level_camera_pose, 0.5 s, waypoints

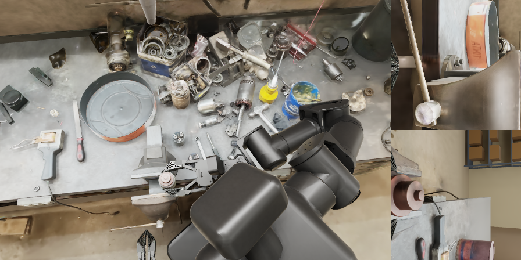R -96 797 144, -96 28 -10, -11 0 99, 52. L -170 972 -15, -11 27 96, 99 0 11, 1. Camera 1001, 1 93 37, 100 -1 0
R476699286404528490489500599052 L457743246489527596599500511001

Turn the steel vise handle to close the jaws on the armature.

R476702286404526489489500599010 L457743251489527596599500512002
